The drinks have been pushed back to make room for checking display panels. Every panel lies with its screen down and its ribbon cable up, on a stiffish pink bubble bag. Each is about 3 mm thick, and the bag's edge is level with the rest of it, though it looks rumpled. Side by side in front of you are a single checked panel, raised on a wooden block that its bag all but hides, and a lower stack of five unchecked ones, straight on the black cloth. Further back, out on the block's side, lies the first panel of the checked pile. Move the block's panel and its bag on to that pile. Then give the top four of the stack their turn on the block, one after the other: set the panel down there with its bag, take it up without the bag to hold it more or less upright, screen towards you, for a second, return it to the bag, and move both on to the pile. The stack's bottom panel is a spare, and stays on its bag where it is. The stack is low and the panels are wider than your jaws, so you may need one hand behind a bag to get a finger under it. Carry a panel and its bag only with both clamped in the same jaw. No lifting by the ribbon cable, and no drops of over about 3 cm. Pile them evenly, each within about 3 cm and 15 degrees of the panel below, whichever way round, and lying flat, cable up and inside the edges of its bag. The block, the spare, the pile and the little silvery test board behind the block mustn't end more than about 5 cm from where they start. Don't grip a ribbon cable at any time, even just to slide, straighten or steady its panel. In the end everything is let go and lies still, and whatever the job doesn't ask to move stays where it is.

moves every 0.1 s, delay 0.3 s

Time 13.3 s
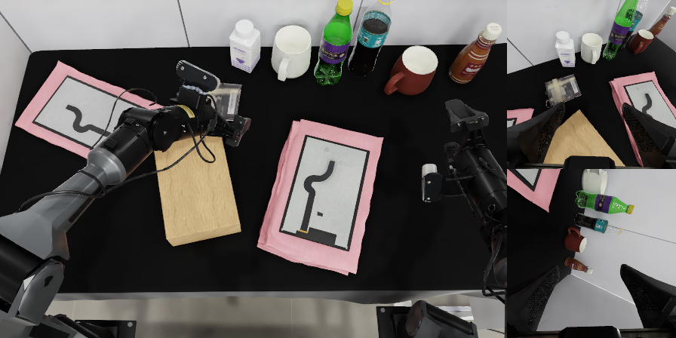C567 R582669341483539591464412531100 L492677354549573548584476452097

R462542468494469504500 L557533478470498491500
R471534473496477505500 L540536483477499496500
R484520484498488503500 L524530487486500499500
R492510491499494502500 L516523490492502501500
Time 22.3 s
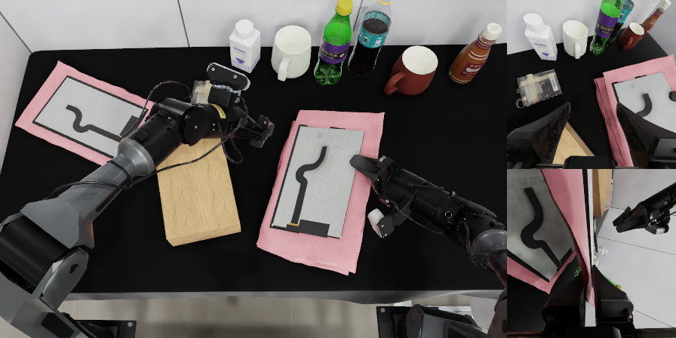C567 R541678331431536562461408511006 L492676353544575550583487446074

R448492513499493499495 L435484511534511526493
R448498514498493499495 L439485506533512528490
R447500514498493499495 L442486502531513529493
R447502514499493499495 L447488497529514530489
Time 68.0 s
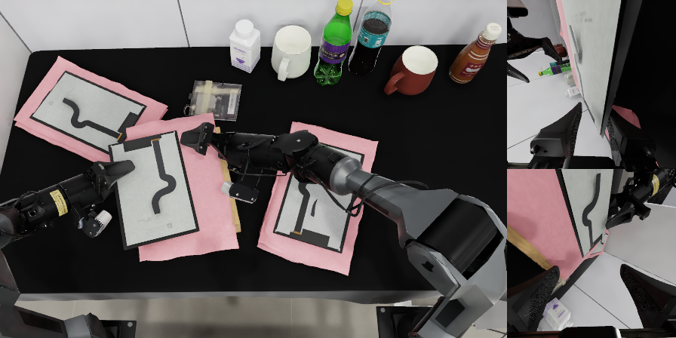C567 R473679337421551532443418491100 L436693331568545558453587488036

R498499496 L497499501
R498499497 L498500501
hold
hold
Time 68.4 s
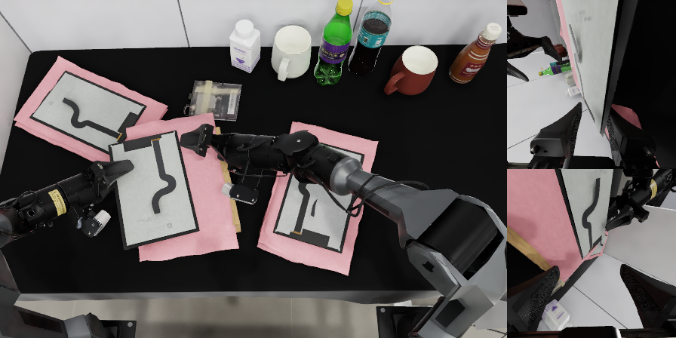C567 R473678336420551531444418490100 L435693332568545558453587489036

hold
hold
R513490505502502501500 L495501499
R526482510504504502500 L491501498
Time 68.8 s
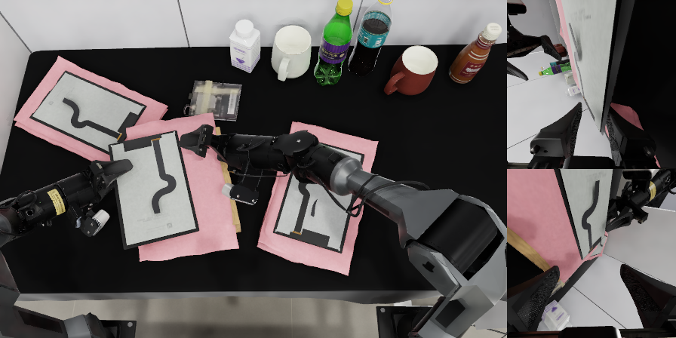C567 R473678336420551531444418490100 L435693332568545558452587489036

R548478516506506501500 L492498498500500500487
R565479522507508500500 L495495498500500499487
R577486520507509499500 L498490499500500497480
R581493517507509498500 L500485499501500496486
R582500509507508497500 L502481499502500497482
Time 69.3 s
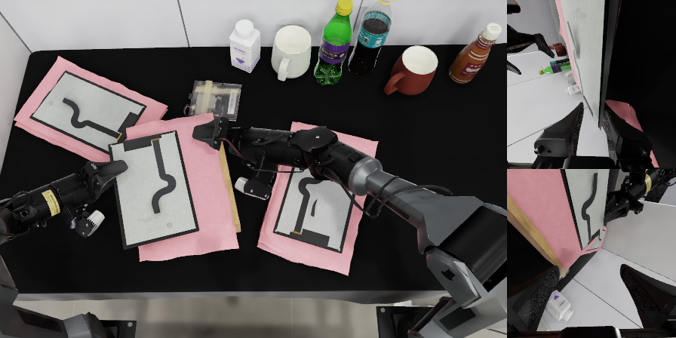C567 R482673339420548536445417489100 L433692331568544558452587489028

R582504505506508497500 L504480500502499499488
R581508497505509497500 L505482500502499500492
R580511492504510497500 L504488501502499503495
R578516483504510497500 L502489501501498504500
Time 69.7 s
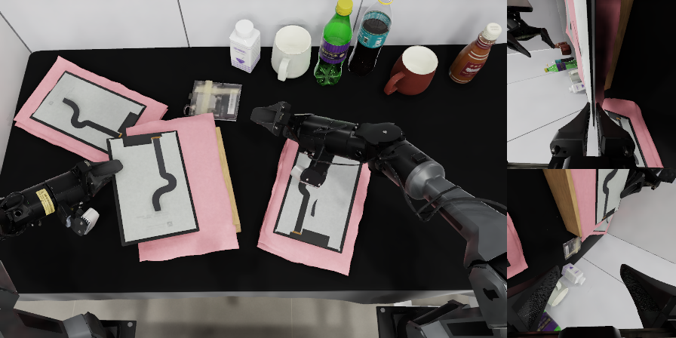C567 R509670345425547547442419489100 L433687331570540559458590489007

R576520478503510498500 L500487501501497504500
R570526470502511500500 L499482501501495502500
R565530465501512501500 L499477501500494499497
R551536464497512505500 L500482501500496498497
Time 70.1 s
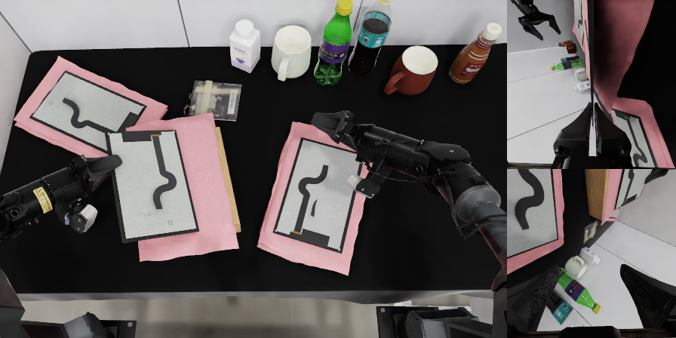C567 R537674343433547558440421494100 L434681331570538561459591490003

R540539466494512509500 L500490502
R522537475491508511500 L501496501
R510535484489505511500 L501497500
R503523493493502507500 L501498500
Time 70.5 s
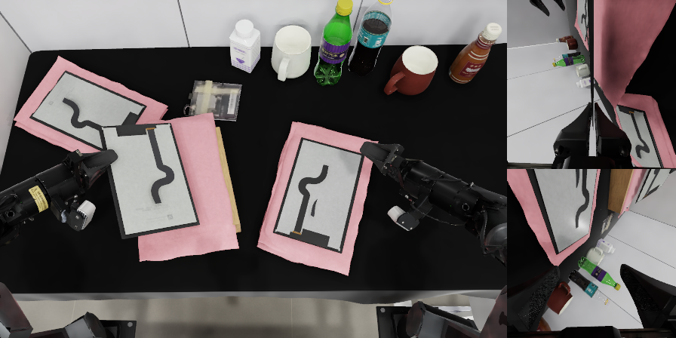C567 R559685330441546566442419506100 L434676332567538564459591488003

R502512497496501504500 L501498500
R501505499 L501498501
R501503500
R501503500
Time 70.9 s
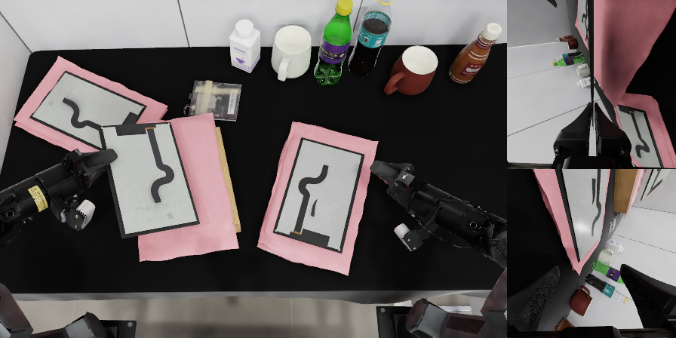C567 R562693326440548564449415515100 L434675332567538564459591488003

R501503500
R500502500
hold
hold
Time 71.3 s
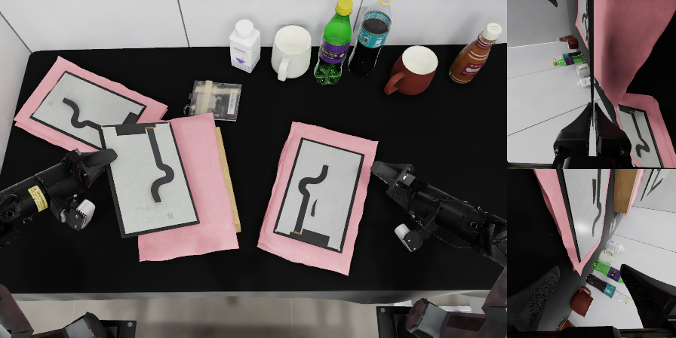C567 R562694326440547564450415516100 L434675331567538564459591488003

hold
hold
hold
L508491500497499496497
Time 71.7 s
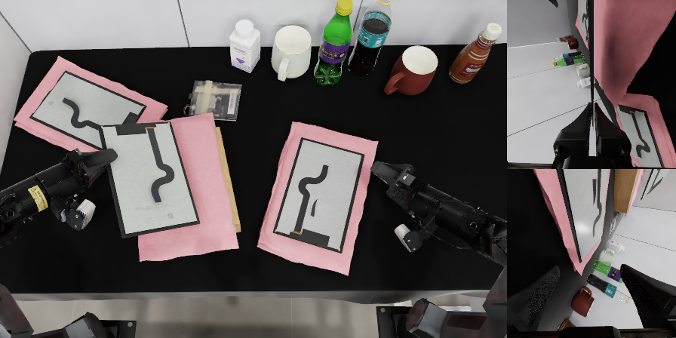C567 R562694326440547564450415516100 L434675332567538564459591488003

L515481500494498492497
L527479498485497483497
L534481497477496476497
L538487494471495472497
L537490493468495471497
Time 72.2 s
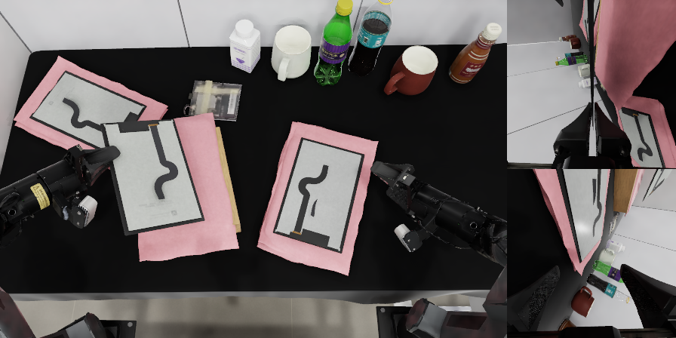C567 R562694326440547564451415516100 L438671332568537563466593483003

L536492492466495472497
L536494491464496473497
L535496489463497475497
L534496489463497476497
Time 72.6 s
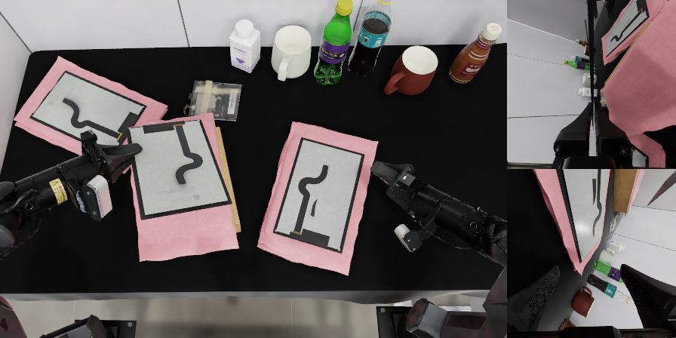C567 R562694326440547564451415516100 L451667330577532555497588452003

L533497488462497477497
L533497487462497478497
L530499487464498481497
L527501487466498484497
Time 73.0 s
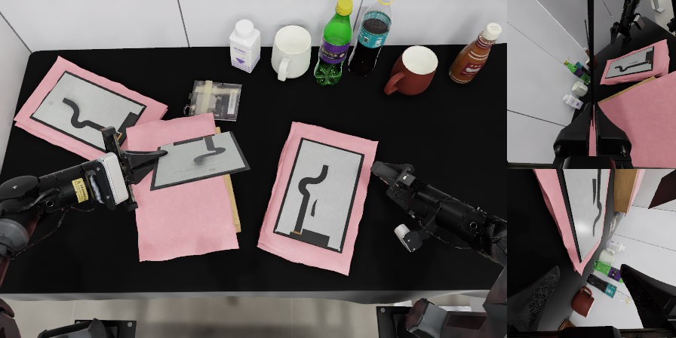C567 R562694326440547564451415516100 L463665327584529545521559422003

L521503489472499488497
L516504492477499491497
L508505495486499495497
L503506498492500498497
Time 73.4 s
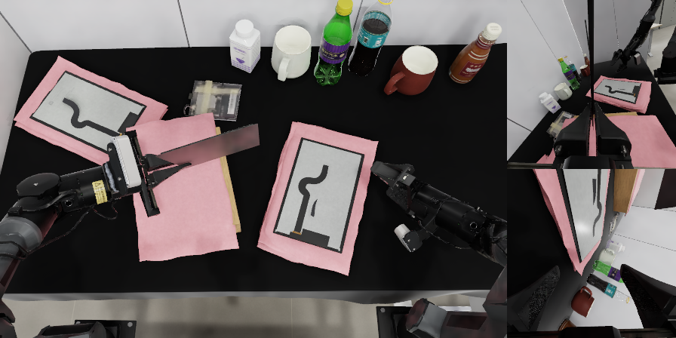C567 R562694326440547564451415516100 L472663323589526537531523408003

L501506500496500500497
L500506500
L500506500
L500506500
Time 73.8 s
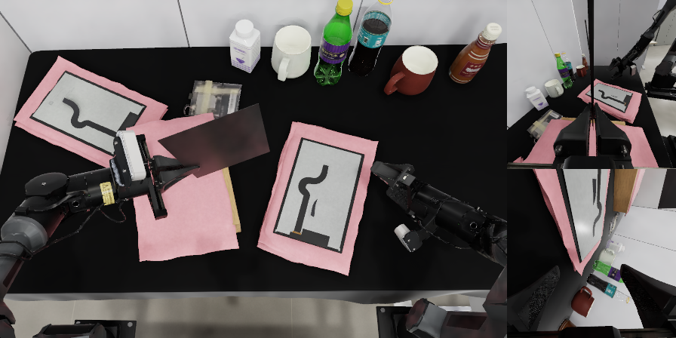C567 R562694326440547564451415516100 L475663322590526535533511406003

L500505500
L500503500
L500502499
hold
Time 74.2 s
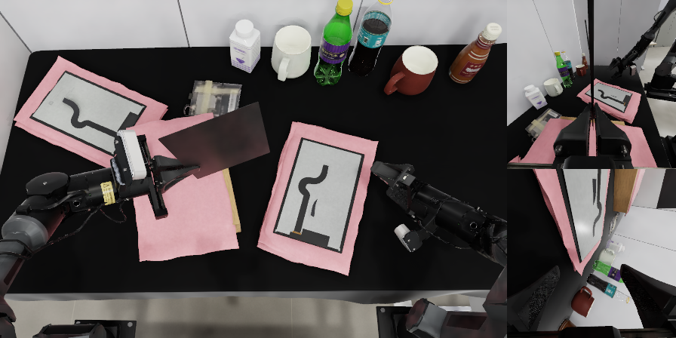C567 R562694326440547564451415516100 L475664322590526534533509406003

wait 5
L496501503508501503497
L492501506515501506497
L486502511526502510497
L481503514532502514497
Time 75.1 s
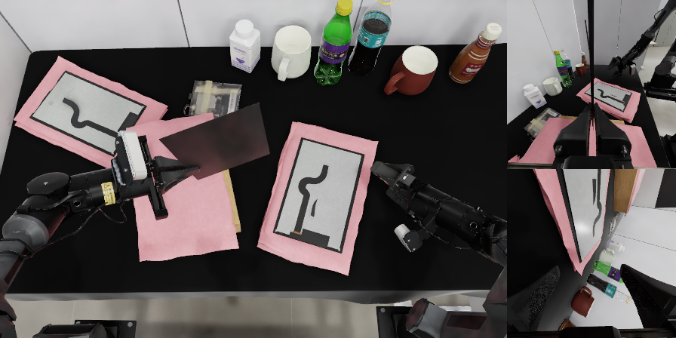C567 R562694326440547564451415516100 L475665322590527534532511406003

L478504516536503517497
L477505516537503518497
L476506516537504519497
L476506516537504520497
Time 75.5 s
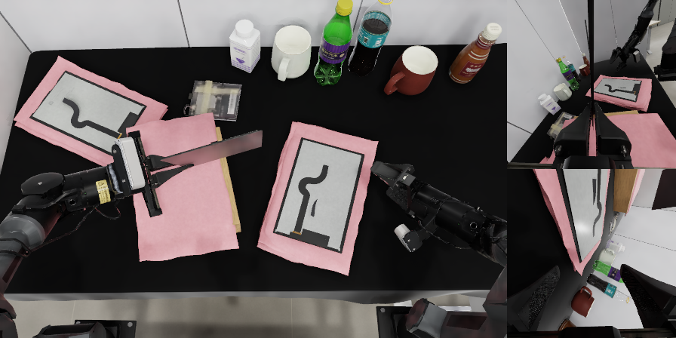C567 R562694326440547564451415516100 L470665325588528539525544414003

L475507516536504521497
L474507515536504522497
L473510515535505524497
L472511514534505525497
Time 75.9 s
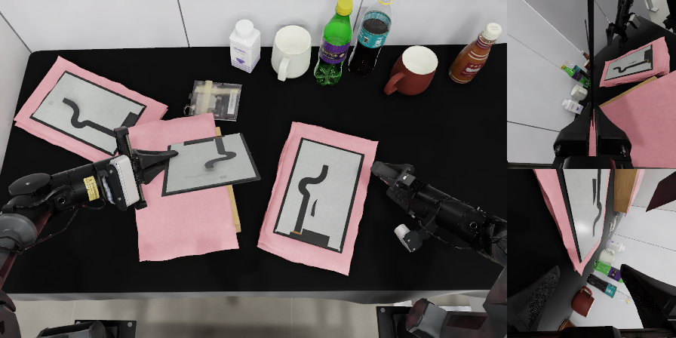C567 R562694326440547564451415516100 L463667328584530546509575435003

L472515513531505524497
L472518512529506524497
L478523509520505518497
L482528506511504513497
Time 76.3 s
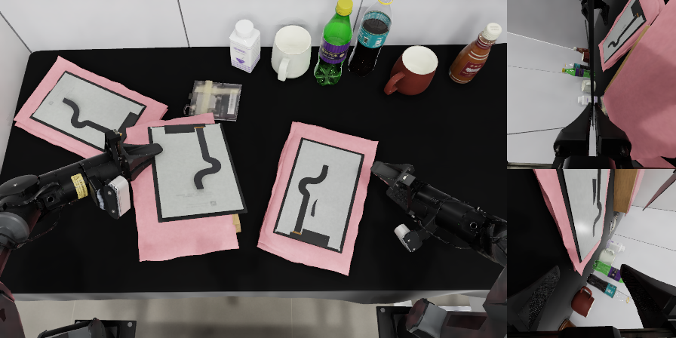C567 R562694326440547564451415516100 L454671333577534554478594472003

L490525503504502507497
L494520501
L496515500500499501515
L496513501499499501515
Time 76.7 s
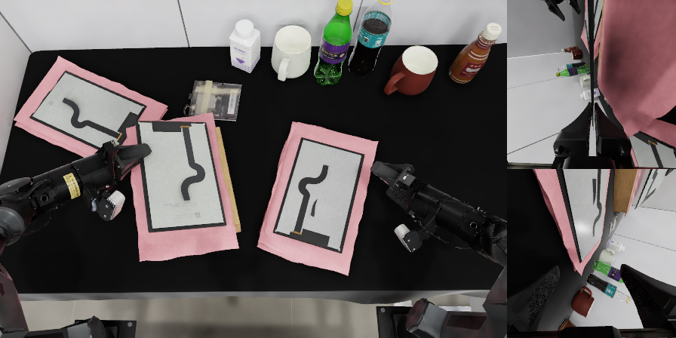C567 R562694326440547564451415516100 L448679335574538555460591491003

L496513502499498504527
L495515501498498506518
L496518501498498507515
L497519500498499507507
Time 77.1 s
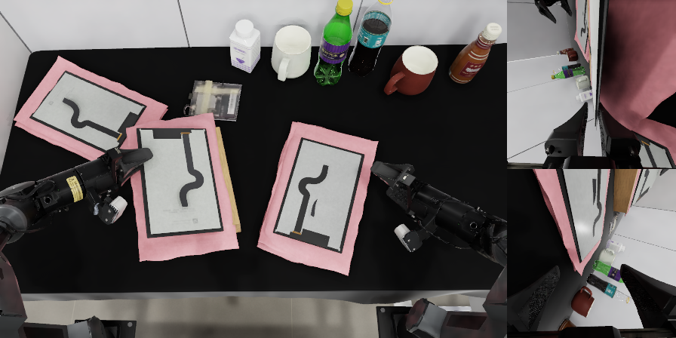C567 R562694326440547564451415516100 L448684335573540555457590491024

L497512499498500505514
L496503499499500502511
L492500498499500500506
L487499498
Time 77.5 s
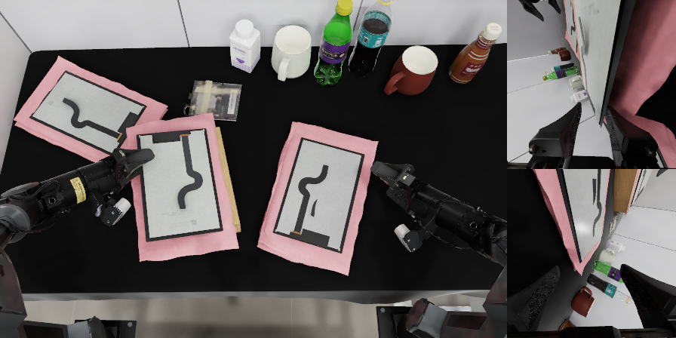C567 R562694326440547564451415516100 L446688335569546555451586489044

L480498497
L475498496
L474501496503495500500
L475504495506489502500
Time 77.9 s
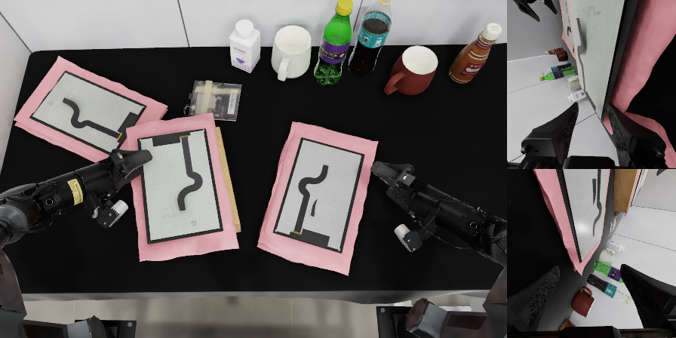C567 R562694326440547564451415516100 L443689334569547555450586489049

L484512496505491502500
L491515499503494502500
L494511501501497501500
L496508501
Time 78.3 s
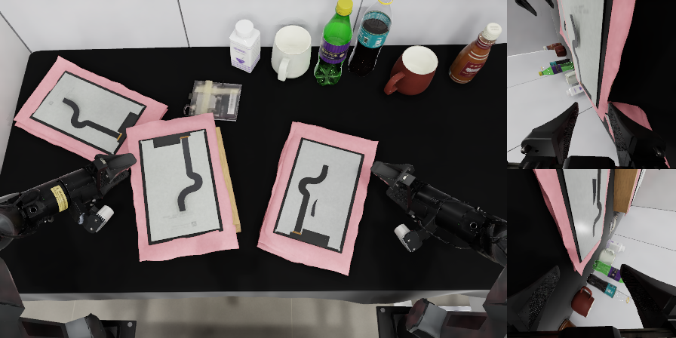C567 R562694326440547564451415516100 L437690332566546560450586489049

L497504500
L497503500
L497503499
L497503500
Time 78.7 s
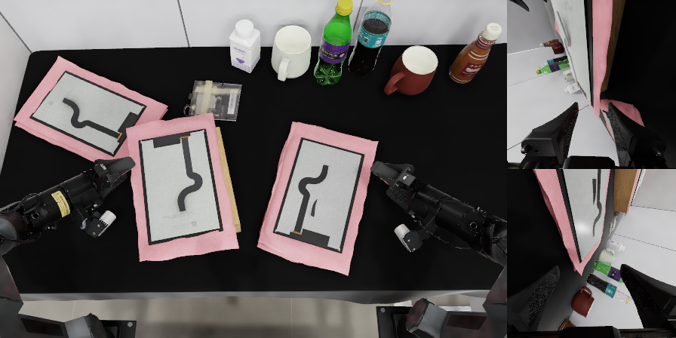C567 R562694326440547564451415516100 L435692332563545563449585490049

L498503500
L499502500
hold
hold
hold
